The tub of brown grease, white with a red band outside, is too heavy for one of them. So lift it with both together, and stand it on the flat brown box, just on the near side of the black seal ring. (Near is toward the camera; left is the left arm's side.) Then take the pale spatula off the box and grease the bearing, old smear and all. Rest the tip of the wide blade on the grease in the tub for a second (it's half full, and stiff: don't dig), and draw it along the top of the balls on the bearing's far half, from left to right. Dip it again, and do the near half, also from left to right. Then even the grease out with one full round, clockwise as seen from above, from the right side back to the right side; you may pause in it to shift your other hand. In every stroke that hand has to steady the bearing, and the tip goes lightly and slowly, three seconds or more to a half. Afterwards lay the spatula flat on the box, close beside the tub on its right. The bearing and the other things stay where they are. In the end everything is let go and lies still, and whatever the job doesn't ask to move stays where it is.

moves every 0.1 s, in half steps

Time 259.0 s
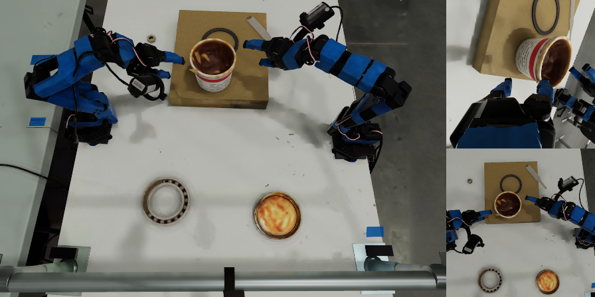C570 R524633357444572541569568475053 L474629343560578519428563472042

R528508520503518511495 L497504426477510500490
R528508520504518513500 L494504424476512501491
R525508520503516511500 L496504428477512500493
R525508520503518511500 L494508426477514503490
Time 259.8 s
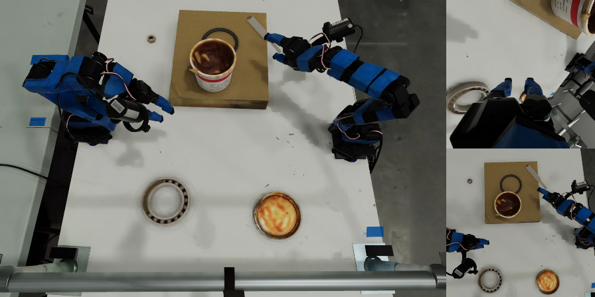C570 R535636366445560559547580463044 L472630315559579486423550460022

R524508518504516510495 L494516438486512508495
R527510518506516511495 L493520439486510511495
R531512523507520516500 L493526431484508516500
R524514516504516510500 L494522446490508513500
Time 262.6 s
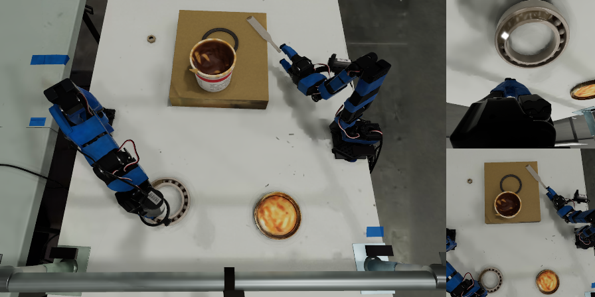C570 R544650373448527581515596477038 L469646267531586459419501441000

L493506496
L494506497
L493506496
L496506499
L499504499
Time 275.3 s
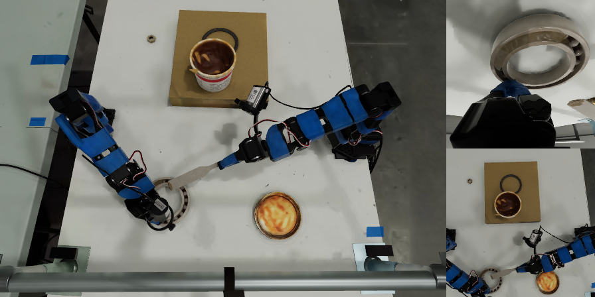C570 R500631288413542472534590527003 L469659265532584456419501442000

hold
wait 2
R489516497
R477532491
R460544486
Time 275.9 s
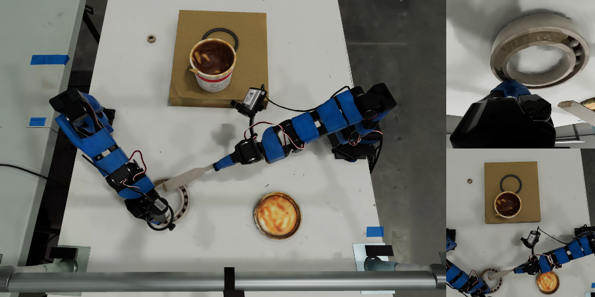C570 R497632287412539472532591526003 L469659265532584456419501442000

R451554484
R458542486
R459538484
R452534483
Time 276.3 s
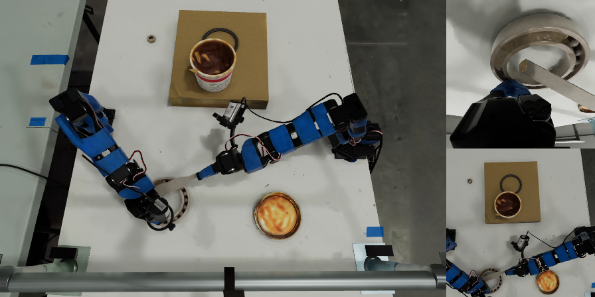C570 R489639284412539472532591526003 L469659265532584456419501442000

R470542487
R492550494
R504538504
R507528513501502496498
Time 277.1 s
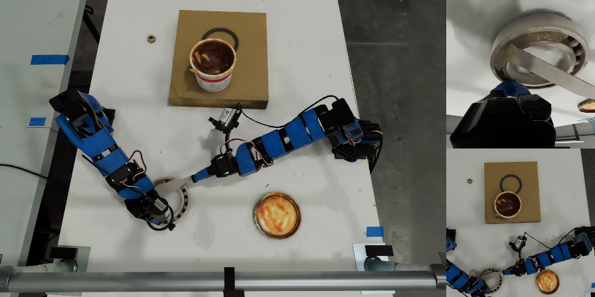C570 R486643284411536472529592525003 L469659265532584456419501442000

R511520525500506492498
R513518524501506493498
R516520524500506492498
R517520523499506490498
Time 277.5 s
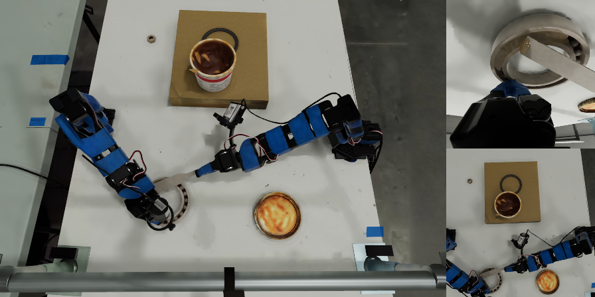C570 R488643287410536474530592525003 L469659265532584456419501442000

R518520521496508490498
R518520521490510490498
R521520521490510490498
R521520518490508490498
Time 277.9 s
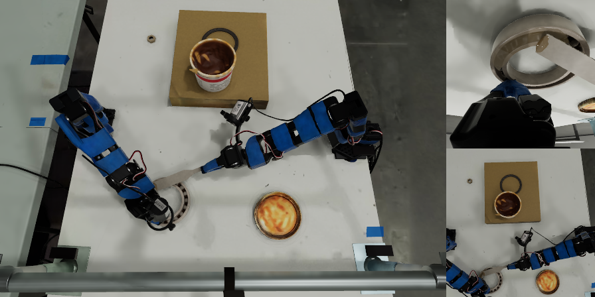C570 R491643290410536476532593517003 L469659265532584456419501442000

R523520517490508490498
R523520514490508490498
R524520513489508489498
R524518513489508489498
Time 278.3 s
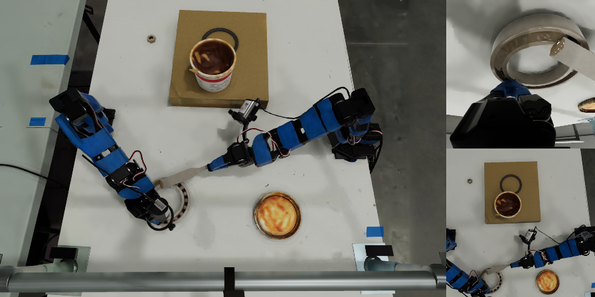C570 R495643291410536476535593508003 L469659265532584456419501442000

R525516511490506490498
R525516509490506490498
R525516509490504490498
R525518506490504490498
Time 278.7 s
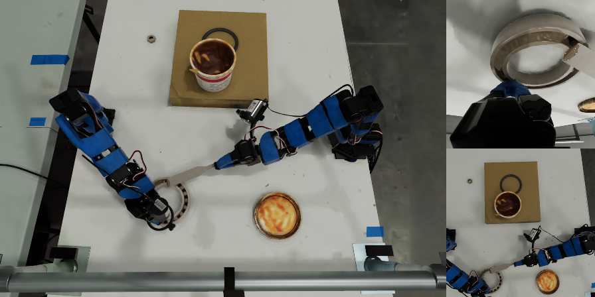C570 R498643292410536476537593500003 L469659265532584456419501442000

R525518503494502492498
R525518500500500492498
R524516499500498492498
R524518496500498492498
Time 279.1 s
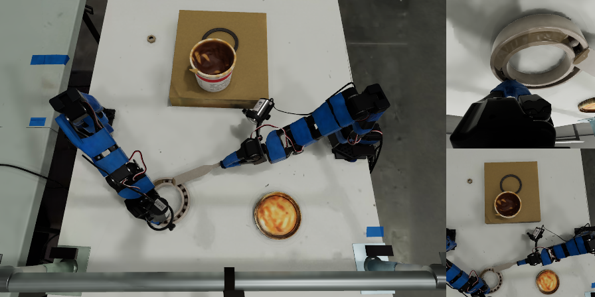C570 R502643293410536475537593498003 L469659265532584456419501442000

R524518493501496493498
R524518493501496493498
R523518492501496493498
R521518490501494493498
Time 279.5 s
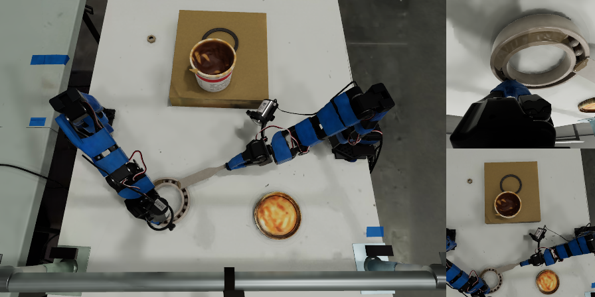C570 R505643292410535473537593499003 L469659265532584456419501442000

R520516489501494493498
R520516486500494492498
R517518486500494492498
R514518486501494493498
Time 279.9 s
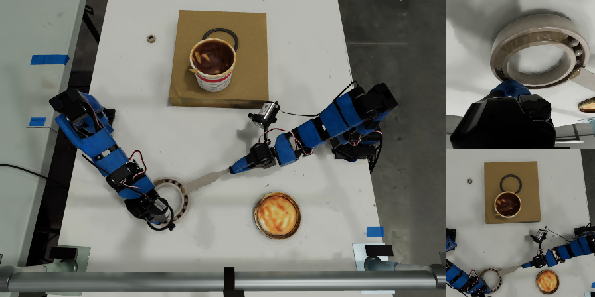C570 R507643289411535470537593500003 L469659265532584456419501442000

R514516486501494493498
R514516486503494492498
R511518486503494492498
R510518484501494493498
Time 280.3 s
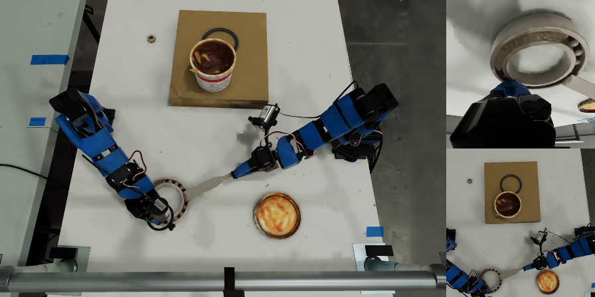C570 R508643286413535467537593502003 L469659265532584456419501442000

R506516483501494493498
R504516482501494493498
R506498489503496492498
R506478494503498492498
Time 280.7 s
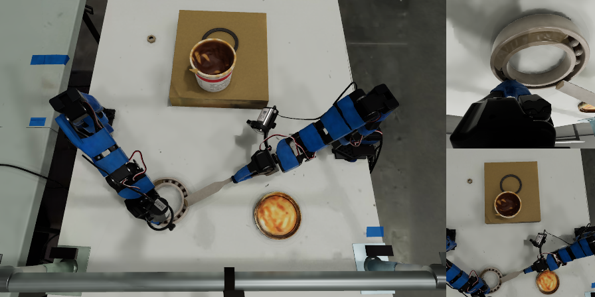C570 R508642284415538464539592504003 L469659265532584456419501442000

R506454497501498493498 L500488503
R503438497 L499476504
R500430497 L499468504
R500438497 L499440504
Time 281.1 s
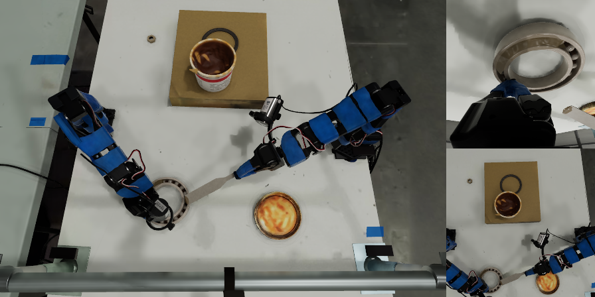C570 R509632284416542465543590505003 L467659268528588462418501442000

R501448496 L500410503493498496500
R500470497 L506418494489498491500
R500490497 L513436487483500489500
R501504499 L508454492487500490500
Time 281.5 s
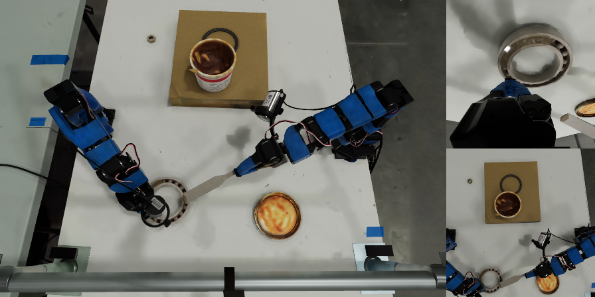C570 R508626284416541464542591505003 L465653270525591466418501442000

R501504499 L508452492487498490500
L508452492487498490500
L508454492487498490500
L508460492487498490500
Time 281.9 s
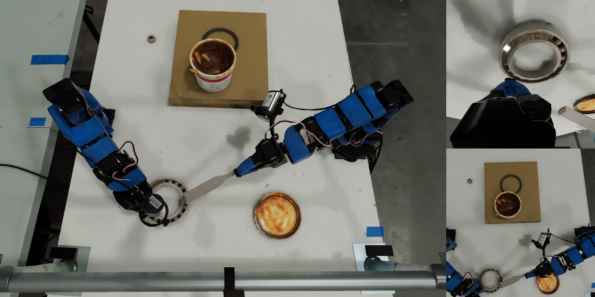C570 R508626283416541464542591505003 L465650270525591466418501442000

L508466492487498490500
L510468490487498490500
L508468492487500490500
L510468490487498490500
L508468492487498490500
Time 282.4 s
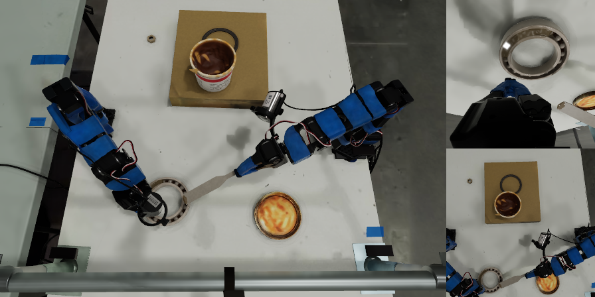C570 R508626283416541464542591505003 L466648269527589464419501442000

L507478496492498494500
L506486497496500496500
L504494499
L503496500
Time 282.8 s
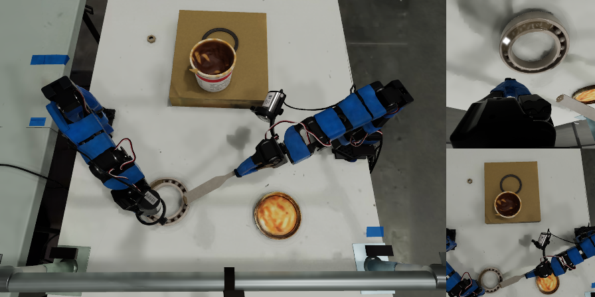C570 R508626283416541464542591505003 L466646268528588461419501442000

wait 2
R504486516501504501498 L500500508496498499500
R510474530504508501498 L500500517493496496500
R513456547506512503498 L497504525492496494500
R513448558507516504498 L499506530490494493500
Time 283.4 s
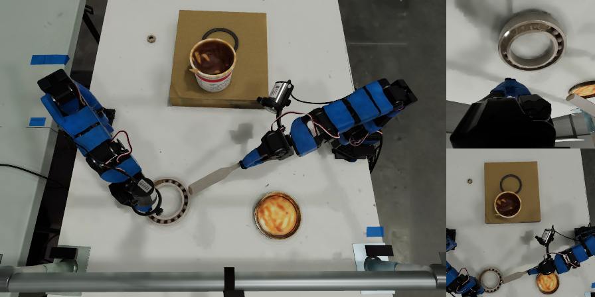C570 R511622288416544469545589506003 L466645271533583456419501441000

R511440559507516507498 L500504528490492493500
R513444561506518506498 L500506528492492494500
R513446564506520506498 L499506530490492493500
R513448566507522504498 L499504530490492493500
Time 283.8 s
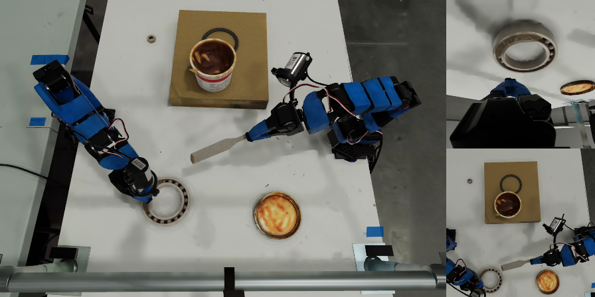C570 R514613300413545481545589505003 L465646276540578451422501438000

R508464542504514504498 L500504520496496496500
R508472548503518503498 L500504520494494494500
R511472565504524501498 L500504525490492493500
R510468569504528504498 L500504528492492492500
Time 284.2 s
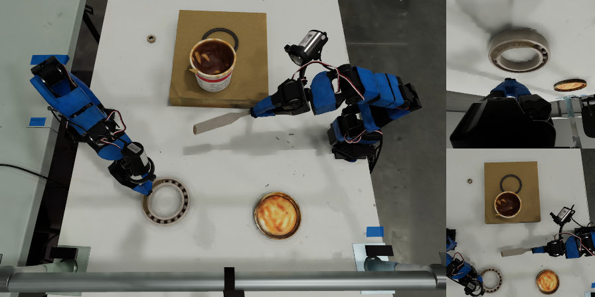C570 R515608310411546494546589502003 L465646280545573449424501435000

R508476571503528500498 L499504530492492492500
R508482576501532499498 L499504533489490491500
R506488562501526499498 L500506528493490493500
R506496562501526499498 L500506528493490493500
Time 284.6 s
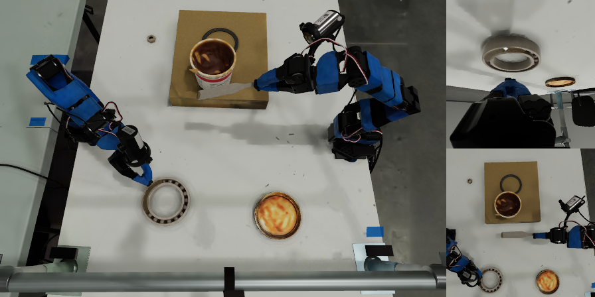C570 R517604322412546510545589494003 L465646285552566447428501431000

R507494572501530499498 L499504530490490490500
R507494561500526497498 L499504524493492493500
R506498562499526496498 L500504520494492494500
R504500572500530494498 L500504520494492494500
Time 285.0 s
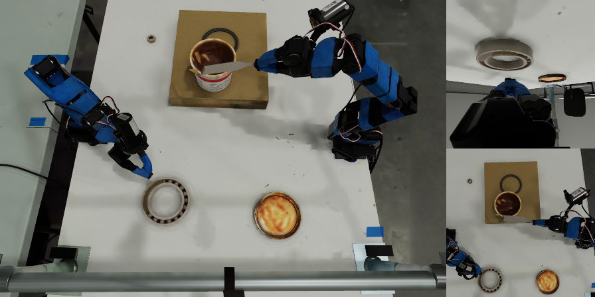C570 R518604334416548525546588485003 L464646290558560446432501427000

R504500564500526494498 L500504517496494496500
R490514555494520486498 L500502508
R480526551492516477498 L501502504
R484524538493510482498 L501504504
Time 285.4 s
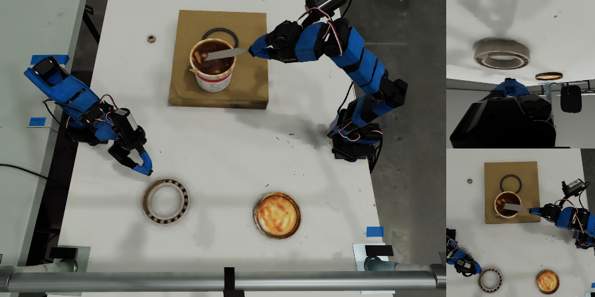C570 R515607344426559532554581476003 L464646291560558446433501426000

R486522525494506486498 L501504504
R484526518493504484498 L500502503
R484526516493502484498
R487524513494502486498
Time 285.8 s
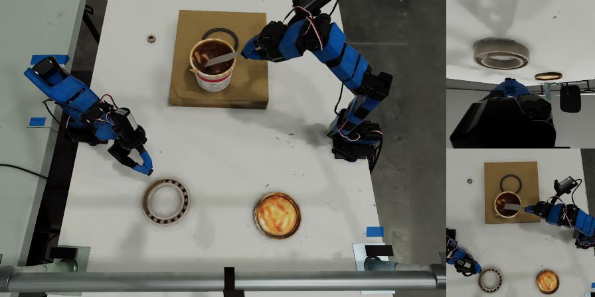C570 R512613346433568530562573471003 L464646291561558446433501426000

R494510511499502493498
R499510510
R500512508500502497498
R500514508
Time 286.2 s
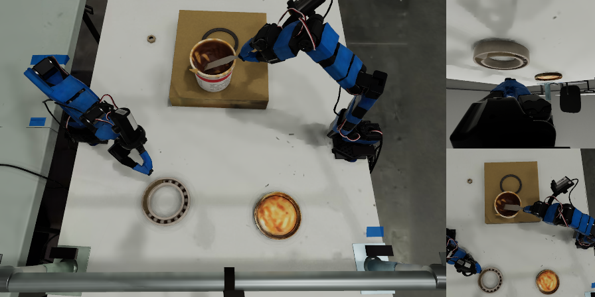C570 R511615347435570529564571470003 L464646291561558446433501426000

R500514508500502497498
R501518507
R501520507
R501514507
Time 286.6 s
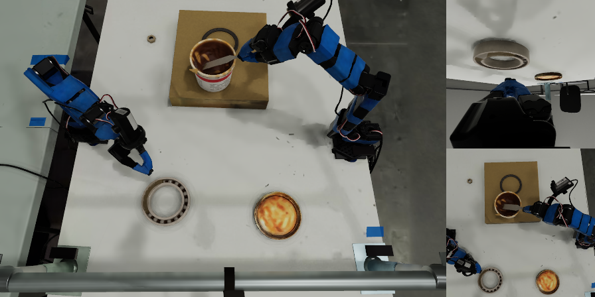C570 R511615347433569530562573471003 L464646291561558446433501426000

R501512507497502494498
R503510506497502494498
R501512507497502494498
R503512506
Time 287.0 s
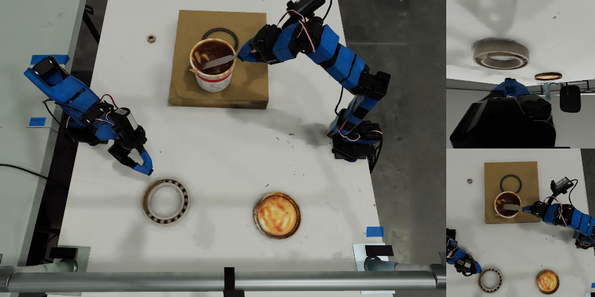C570 R510615347434569530562573471003 L464646291561558446433501426000

R503512506
R503508506
R501508504
R500506503
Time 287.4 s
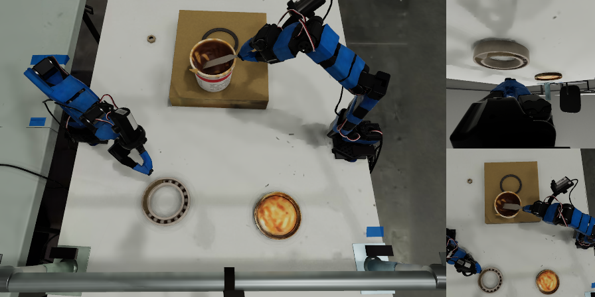C570 R511615347434569530562573471003 L464646291561558446433501426000

R501506501
R501506501
R501504501
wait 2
R504484499503500503498
R508462494506500508498
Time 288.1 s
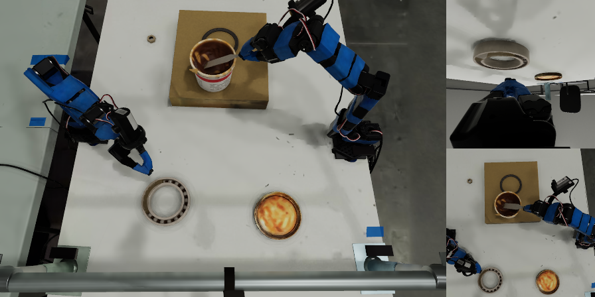C570 R512615348435570530563571470003 L464646291561558446433501426000

R516440490510500518498
R523420489514500528498
R523418489516500530498
R521414473518494535498 L507518493
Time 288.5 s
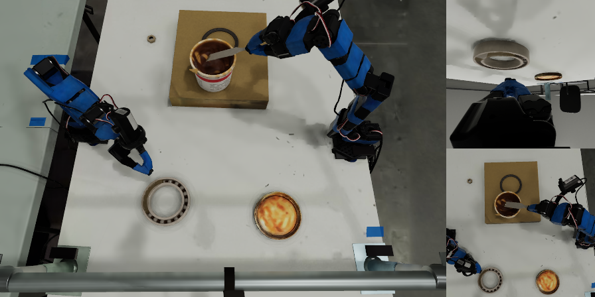C570 R515607346430564532557577472003 L465646291562557445433501426000

R523416460518490538498 L516532487
R517428466516490533498 L508536492506500506500
R499460448510480524498 L507542493504502504500
R487478428507470518498 L513548487
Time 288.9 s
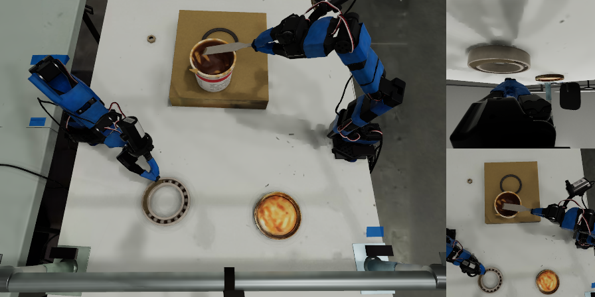C570 R516601339420553529549585481003 L468653288562556445433501426000

R490478434506474517498 L507544493
R493488439504476518498 L500534497504500504500
R494498432501474518498 L500526497
R494504429500472517498 L499526499
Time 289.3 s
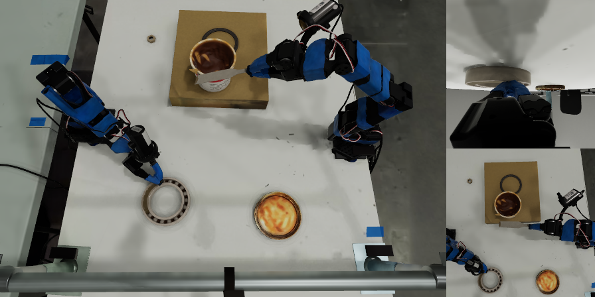C570 R513604327415550516549586490003 L468659288562556445433501426000

R497504432499474518498 L499518499
R502512431496474516498 L496512501
R500516429496474516498 L496508501
R501496453497482517498 L496508501
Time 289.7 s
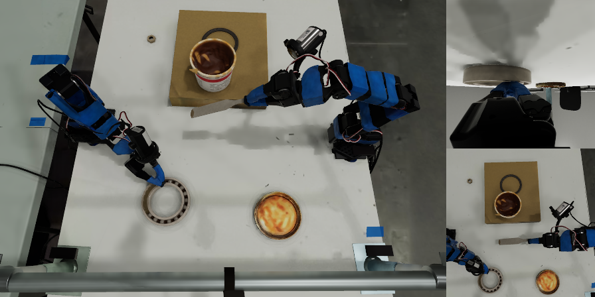C570 R513612316413549501549587495003 L469659287563554444433501425000

R503498455497482514498 L497508500
R501506442494478517498 L497508500
R500516429491474514498 L496508501
R500498455494484514498 L496508501
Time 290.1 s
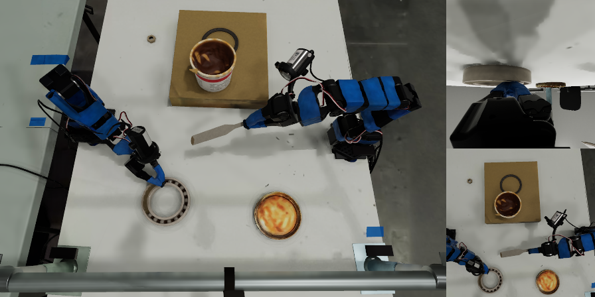C570 R513619306413548489548588498003 L469659287563554444433501425000

R497498455494484514498 L497506503
R493510445491480514498 L497506503
R492522432493476510498 L496506501
R479520445494482508498 L497504503
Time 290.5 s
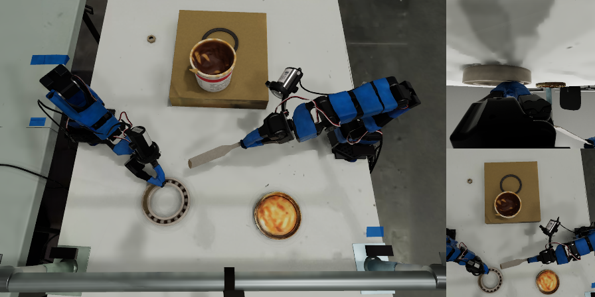C570 R511625297413544478545589501003 L469659287563554444433501425000

R470512459493488510498 L497504503
R469504469494492511498 L499504501
R473492470496492513498
R477484475494494514498
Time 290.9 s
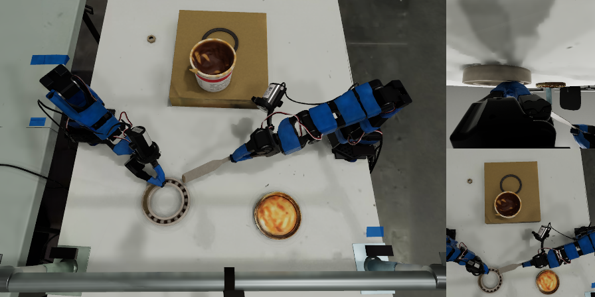C570 R506632293415546475547588502003 L469659287563554444433501425000

R487478482496496513498
R487476484496496513498
R484474484494496514498
R483476483494496514498
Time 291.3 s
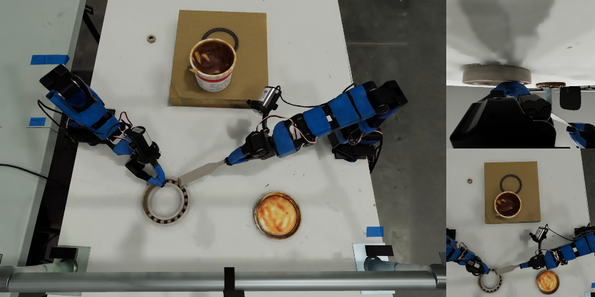C570 R504633292415546475547588502003 L469659287563554444433501425000

R484476484496496513498
R484474484496496513498
R484474484494496514498
R487472484494496514498
